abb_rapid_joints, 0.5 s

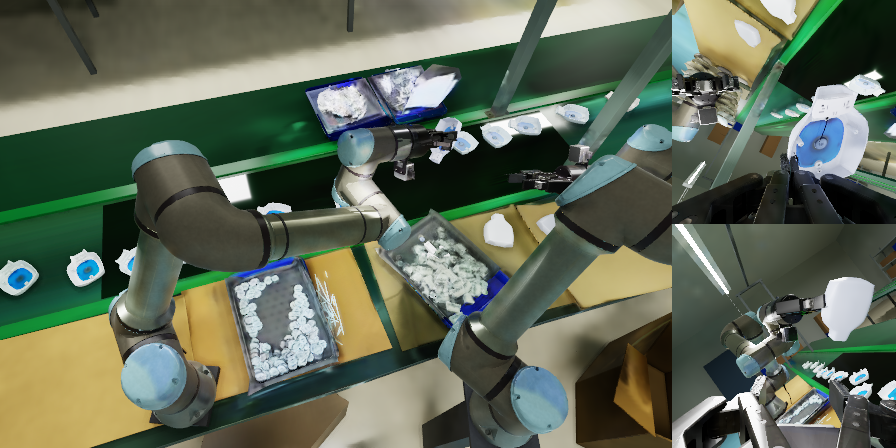R joints 49 -56 78 -17 -51 34, 489 -410 306, -15 99 8, 78 17 -60, 62. L joints 34 -61 90 -191 -92 -25, 569 -237 370, 51 -80 -33, 68 60 -41, 2. Camera -156 17 1065, 54 2 -84, 5 -100 1
T_ROB_R: MoveAbsJ [48.8,-55.9,78.3,-16.8,-50.6,34.2], vmax, fine, tool0;
T_ROB_R: g_MoveTo 62.2;
T_ROB_L: MoveAbsJ [33.7,-60.6,90.0,-191.1,-91.9,-24.6], vmax, fine, tool0;
T_ROB_L: g_MoveTo 2.2;

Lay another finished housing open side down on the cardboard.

T_ROB_R: MoveAbsJ [51.1,-64.4,96.0,1.2,-39.5,25.1], vmax, fine, tool0;
T_ROB_R: g_MoveTo 61.9;
T_ROB_L: MoveAbsJ [24.0,-68.3,93.6,-195.1,-75.5,-41.7], vmax, fine, tool0;
T_ROB_L: g_MoveTo 0.0;
